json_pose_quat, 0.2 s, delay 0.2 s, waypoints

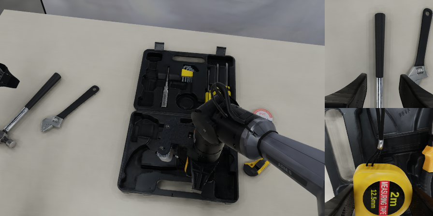R 260 -43 81, 7 0 -100, 99 -11 7, 57. L 380 443 120, 28 -29 -91, -36 -92 18, 37. Camera -7 -2 715, 52 9 -85, 17 -99 0
{"right": {"position": [0.260, -0.043, 0.081], "rotation": [0.023, 0.746, 0.665, 0.026], "gripper": 0.057}, "left": {"position": [0.380, 0.443, 0.120], "rotation": [0.123, 0.964, -0.165, 0.169], "gripper": 0.037}}

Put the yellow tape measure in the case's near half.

{"right": {"position": [0.257, -0.042, 0.058], "rotation": [0.024, 0.744, 0.667, 0.021], "gripper": 0.016}, "left": {"position": [0.381, 0.443, 0.120], "rotation": [0.121, 0.964, -0.165, 0.169], "gripper": 0.038}}
